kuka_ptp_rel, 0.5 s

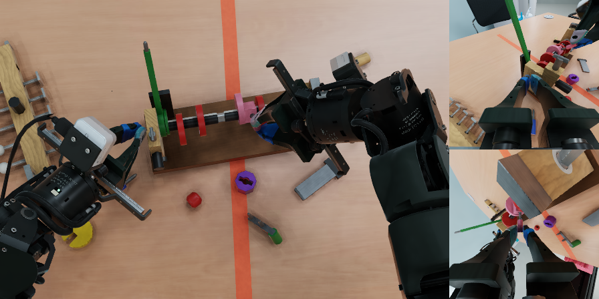R joints 21 7 -9 62 69 -30 -63, 323 -37 96, 22 66 -72, -59 -50 -64, 8. L joints -10 -31 36 55 -17 -25 -25, 325 115 85, 69 -64 -34, -68 -74 0, 0. Camera 40 25 918, 30 -2 -95, -6 -100 0

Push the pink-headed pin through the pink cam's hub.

R: PTP_REL {A1 2.11, A2 -0.56, A3 0.00, A4 -4.46, A5 0.08, A6 2.16, A7 0.87}
R: GRIP(0.0)
